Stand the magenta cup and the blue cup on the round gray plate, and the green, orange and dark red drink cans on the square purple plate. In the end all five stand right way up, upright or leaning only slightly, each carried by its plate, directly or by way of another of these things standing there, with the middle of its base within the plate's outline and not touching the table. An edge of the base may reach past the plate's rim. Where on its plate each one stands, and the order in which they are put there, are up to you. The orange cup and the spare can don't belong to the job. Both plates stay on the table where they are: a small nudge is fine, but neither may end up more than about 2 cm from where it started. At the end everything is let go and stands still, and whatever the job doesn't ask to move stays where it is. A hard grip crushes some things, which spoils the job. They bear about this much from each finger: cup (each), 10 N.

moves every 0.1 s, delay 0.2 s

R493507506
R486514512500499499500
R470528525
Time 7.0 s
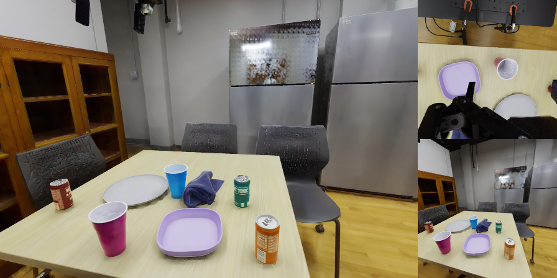C515 R462481340480598496403481513088e423426236

R457541537501498498500
R445552546501497497500
R440559550500497497500
R438562552500497497500
R438562552501497497500
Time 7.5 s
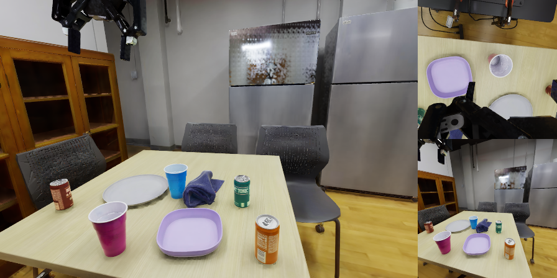C515 R448494352483598496402483509088e424424240

R439562553501497497500
R439561553501497497500
R439561553501496497500
R438561554500496497500
R438562555500496497500
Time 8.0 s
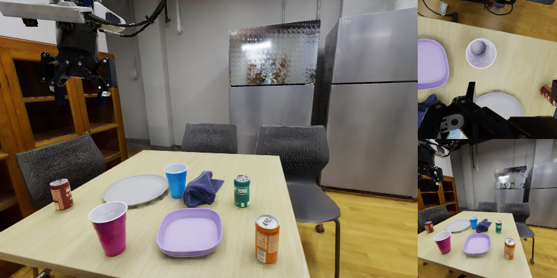C515 R425516370488599497401488502088e426419257

R437561557500496497500
R436560560501496497500
R437561562501496497500
R438562562501496496500
R438562563500496496500
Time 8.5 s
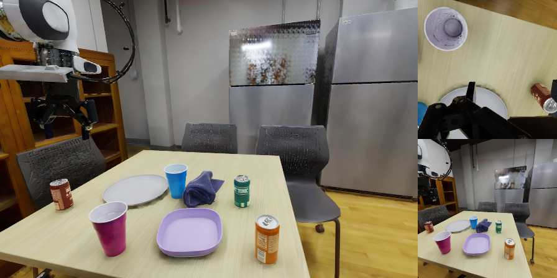C515 R401539387493600498400493496088e424418284

R437563564500496497500
R436563565501496497500
R438562564501497497500
R439561562502497497500
R448553556502498498500
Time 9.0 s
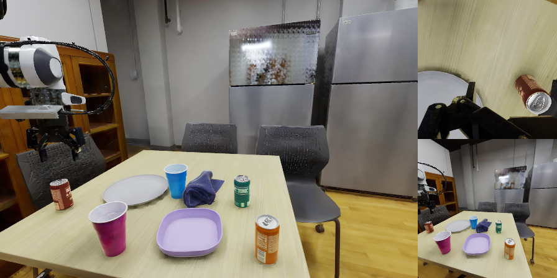C515 R379560405498600498401497489088e418428314

R456545551502499498500
R470533541
R479522534502500498500
R489511524502500497500
R496503516501500497500
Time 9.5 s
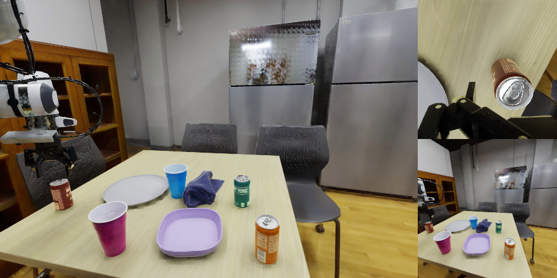C515 R362577419498600498401498487088e411443332

R500499510501500497500
R503497506
R504497504
R504497503
R503498502
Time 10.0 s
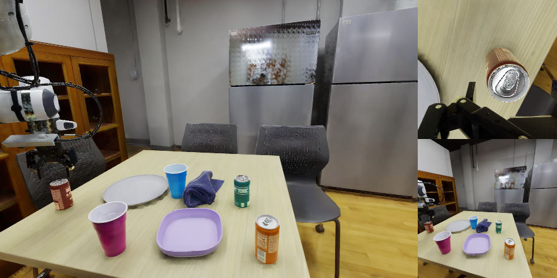C515 R361579422498600500401498486088e409447335

R501498501
hold
hold
hold
hold
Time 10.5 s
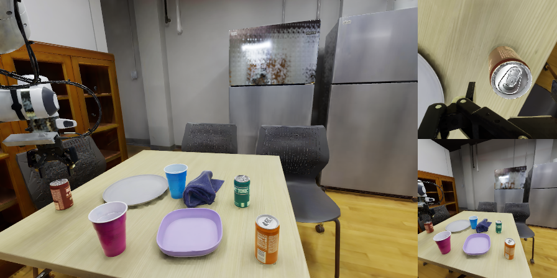C515 R361578423501600500401501486088e408448336

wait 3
R499510501
R498520502
R497527503
R496531504
R495528506
R495524506
R496515507503500502500
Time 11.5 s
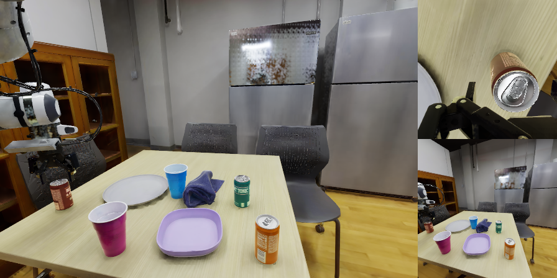C515 R362586421502600497401501486088e407451338

R496507507503500502500
R496502507503501502500
R497499506503500501500
R497499505503500501460
R497499504502500501460
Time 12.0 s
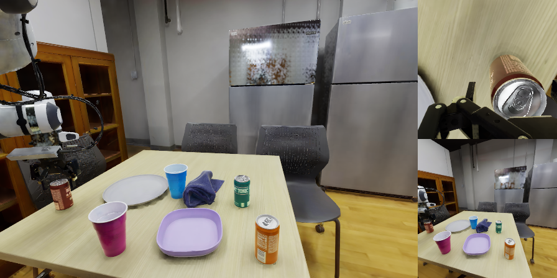C515 R361589422502600497401501487088e406454339

R497498503502500501460
R499497502501500501460
R500495501501500501460
R500492500500500501460
R501481499500500501460
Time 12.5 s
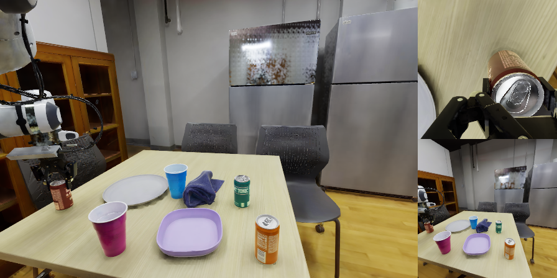C515 R360589423501600499401501486058e406454339

R502470497500500501460
R511446493
R519425487
R534410477
R545402467
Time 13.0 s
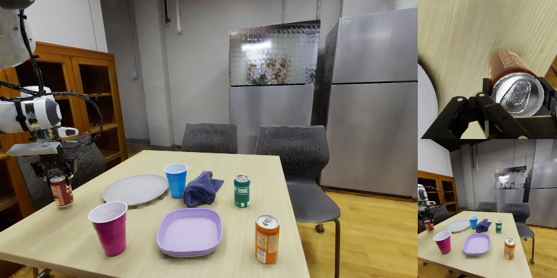C515 R361582426501600502401501487058e408449336

R563417454497499501490
R577435445497499501490
R588461437497498501490
R593479434496498501490
R593489435497498501490
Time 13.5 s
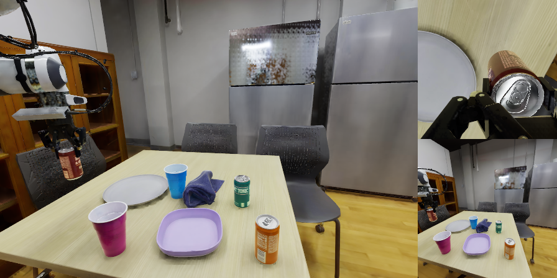C515 R382556419502600502401502489058e417433321

R591492439499498502490
R589492442501498503490
R588491444501498503490
R587490445502498503490
R585489446502498502490
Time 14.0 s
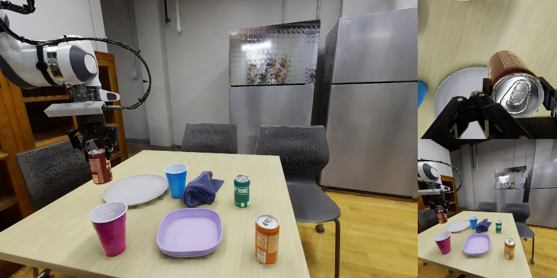C515 R418556402502600498401502489058e426423306

R584490448502498502490
R583490449502498502490
R581499451503497502490
R580507453503497502490
R572523457503497502490
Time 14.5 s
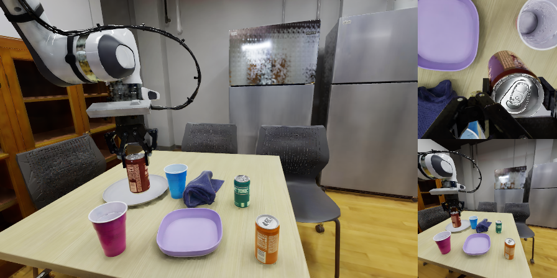C515 R454555386502600497401502489058e433420296

R565536462502498502490
R549543471502498502490
R537547480501498502490
R523540489501498502490
R515531494501498501490
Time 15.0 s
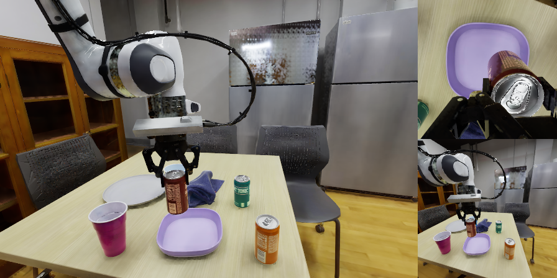C515 R479566372501600498401501489058e439421297

R508517499502498501490
R505506502502498501490
R503499504502498501490
R503496504
R502497503
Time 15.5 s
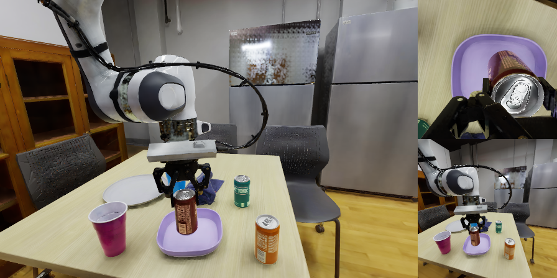C515 R482575370501600498401501488058e442424304

R502497502
R501498501
R501498500
hold
R498499501
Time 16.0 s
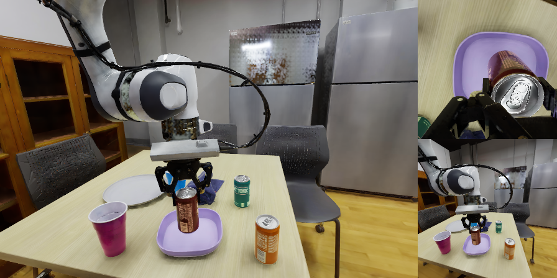C515 R483574370501600499401501487058e442424304

R497499501
R498499501
R499499500
hold
hold
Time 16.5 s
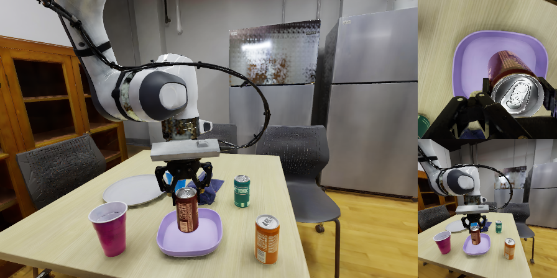C515 R483574371500600499401500486058e443424304

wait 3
R500507500
R501516501
R502525501
R502534500
R502535499
R502532499
R502527500
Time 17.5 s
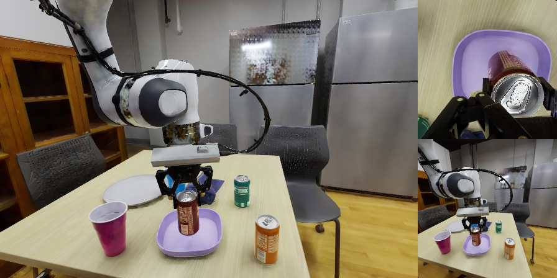C515 R483579371500600501401501487058e444426307

R502522501
R502516502
R503512503
R503509503
R502507503
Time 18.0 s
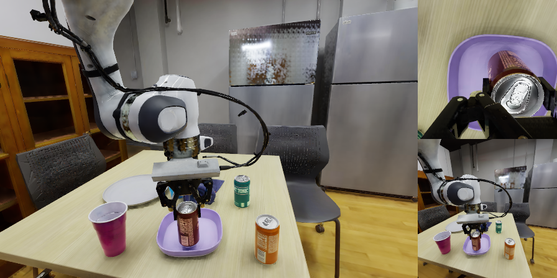C515 R483585370500600500401500487058e446428312

R502507502499499500514
R501507501499499500514
R501507501499499500514
R501505500499500501508
R500494500
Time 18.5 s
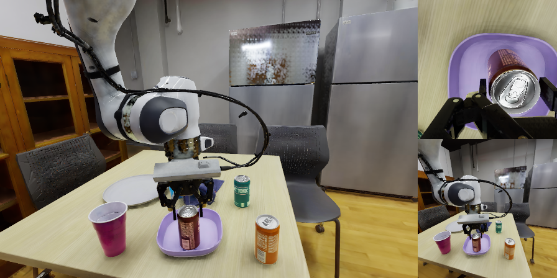C515 R483585371501600500401501487072e446429313

R500482499
R504468497
R508457493
R527455485
R546459478
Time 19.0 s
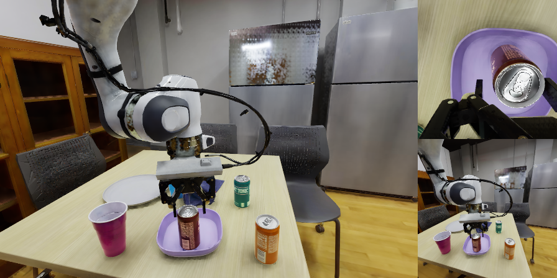C515 R485582373500600501401500487073e447428311

R567470471498499500516
R580482467498499500516
R582494467497499500512
R579505471497499501500
R566514478497499502500
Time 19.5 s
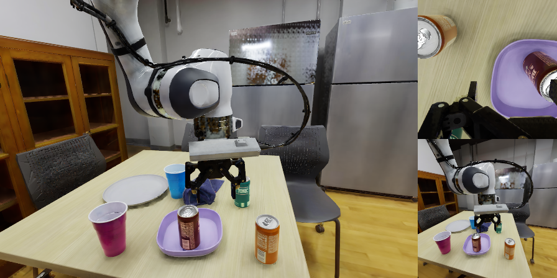C515 R509572366502600502401502487088e450427305

R555519485497499502500
R538518491497500502500
R526515495498500502500
R513508498498500502500
R504503499
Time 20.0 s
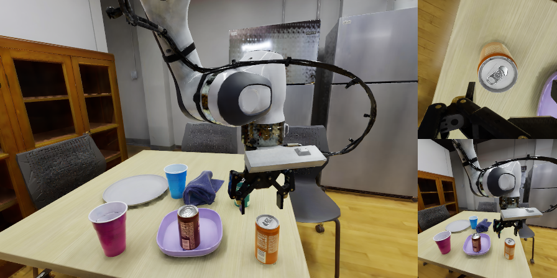C515 R530577359502600501401502487088e459431308

hold
R497497498
R497496498
R496496498
R497496498
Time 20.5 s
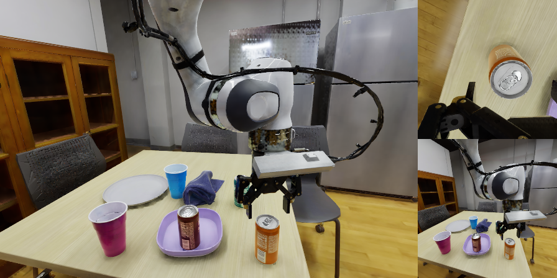C515 R532579359502600500401502487088e462434310

R498496498
R498497498
R499497498
R499497498
R499497498
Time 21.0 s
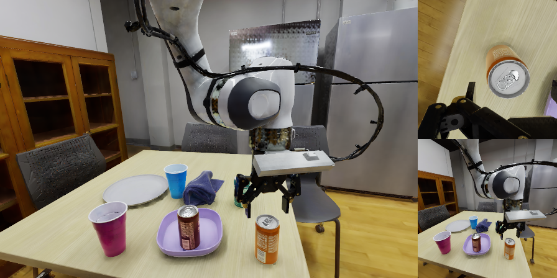C515 R531579359500600500401500487088e461433310

R499497499
R499498499
R498499499
R498500499
R498501499
R498501499
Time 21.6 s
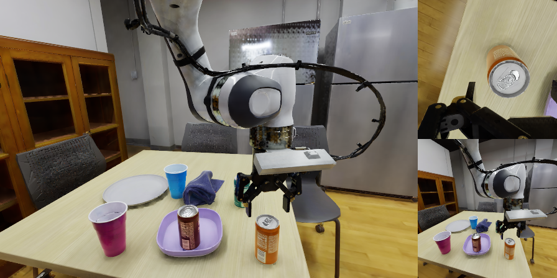C515 R532578359500600500401500487088e461433310

R498501499
hold
hold
hold
hold
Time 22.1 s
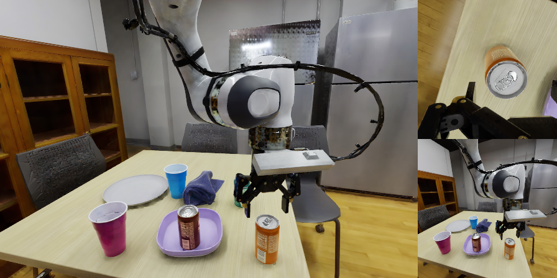C515 R531578359500600499401500487088e461434310

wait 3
R503509501
R504519502
R505527502
R506534503
R506535503
R506533504
R507525506
R508517507
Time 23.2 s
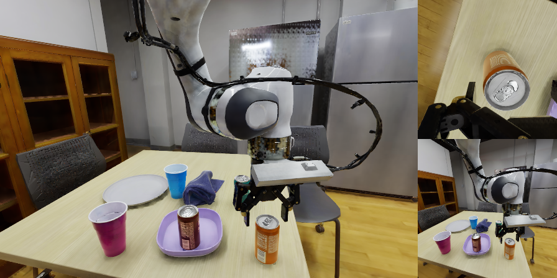C515 R530585357500600498401500487088e463436312

R508511508
R509509508
R508508508502499500460
R507508506501499500460
R505505504501500500460
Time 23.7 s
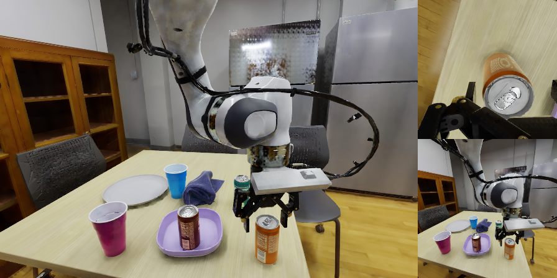C515 R531587358500600499401500487085e465438314

R503501502500500500460
R500496501500500500460
R499492501500500500460
R496481501500500500460
R493469501500500500460
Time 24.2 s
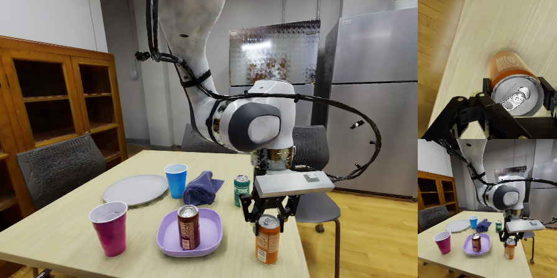C515 R532589359500600500401500487058e466439314

R477454513
R459441523
R437436535
R421435541
R415440541
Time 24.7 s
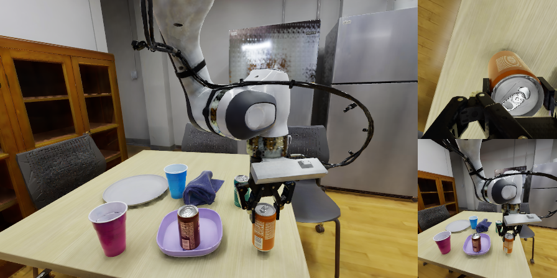C515 R528580368501600502401501486058e461435313

R416445538497501501490
R428453528497502501490
R439459521497502500490
R457468509497502500490
R469475501497502500490
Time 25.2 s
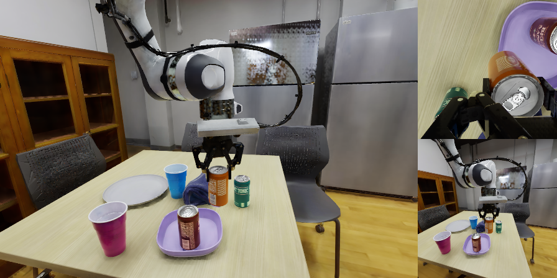C515 R500563388500600502401500485058e448427309

R482481493497502499490
R490485489497502499490
R494488487497502499490
R494488486497502499490
R494488486497502499490
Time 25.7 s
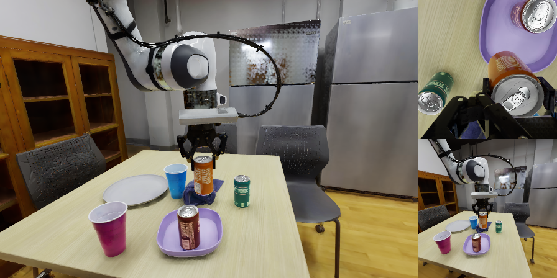C515 R494560392500600502401500485058e444426307

R494488486497502499490
R494489488
R495491491
R497494495
R499498498
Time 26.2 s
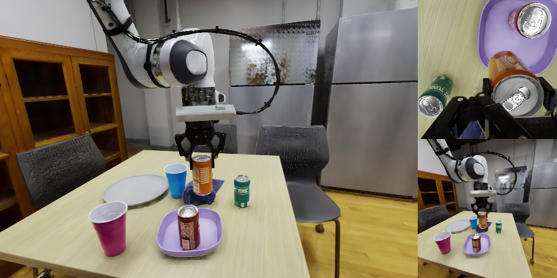C515 R492558389500600500401500487058e443425306

R501501500
R502503501
R502503502
R502503503
R502503503
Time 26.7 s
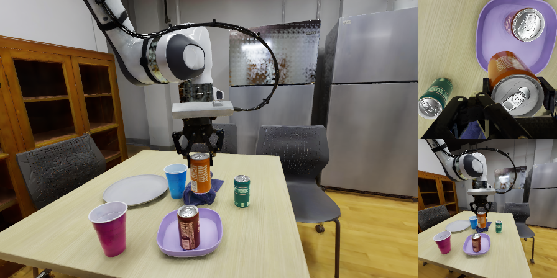C515 R492556387500600500401500487058e442424304

R502503503
R502503503
R502503503
R502502503
R502502504
R502501504
R502500503
R501500502
hold
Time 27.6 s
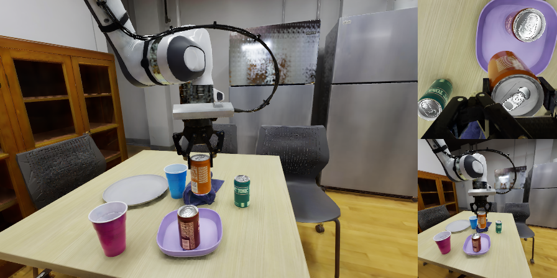C515 R492557388500600499401500487058e443424304

hold
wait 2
R500512501
R501523502
R501543502
R500559502
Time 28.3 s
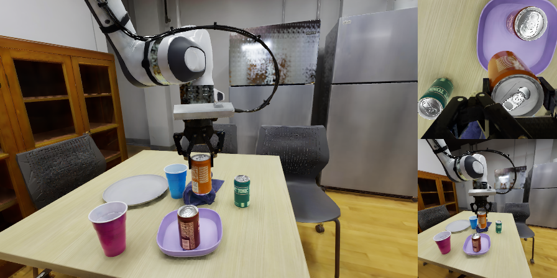C515 R492558388501600500401501487058e443425307

R499566502
R498566503
R498553503
R499539503
R499525503
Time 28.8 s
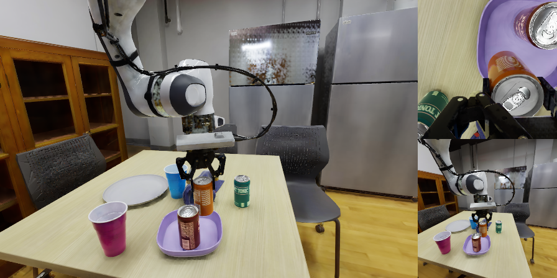C515 R493580388502600498401502487058e447432317

R499516503
R499508503
R499503502
R498501502
R498500501
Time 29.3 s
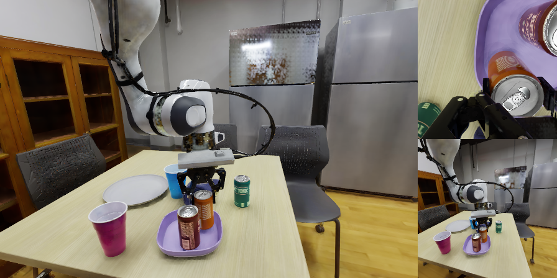C515 R493587389502600498401502486058e449437323

R498500501501500503514
R497500501501500503514
R498500500501500502514
R498500499500500501508
R498490498
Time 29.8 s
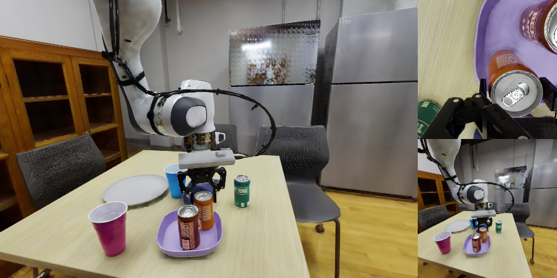C515 R493587389501600500401501486072e450437323

R497481498
R500468500
R502457501
R516457511
R529462519
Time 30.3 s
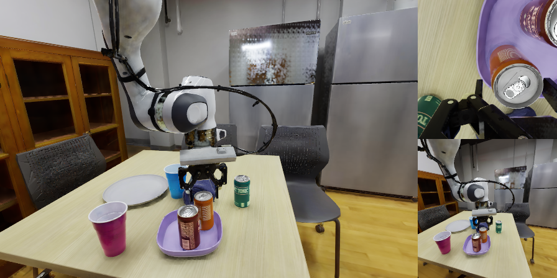C515 R493582391501600501401501486073e450436321

R547475531498500500516
R560487540497500500516
R565503545496500500512
R565517548496500500500
R555527544496500500500
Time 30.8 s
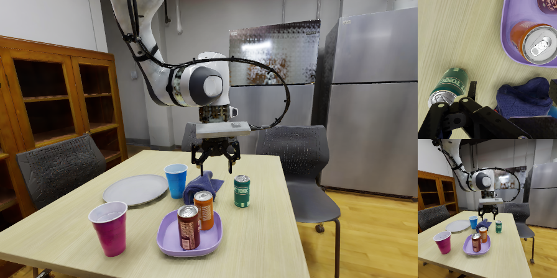C515 R508569403500600503401501487088e453437321

R545532540496500501500
R531528530497499501500
R522521524497499501500
R512513515
R506506509
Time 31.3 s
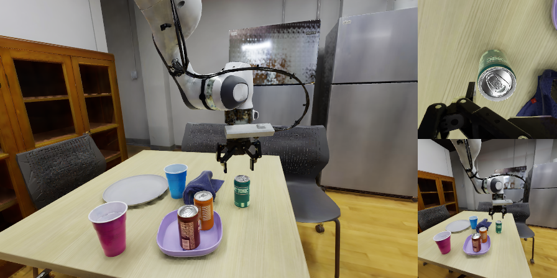C515 R524577415501600502401501487088e461450331

R502503504
hold
R499501499
R498502498
R499502499
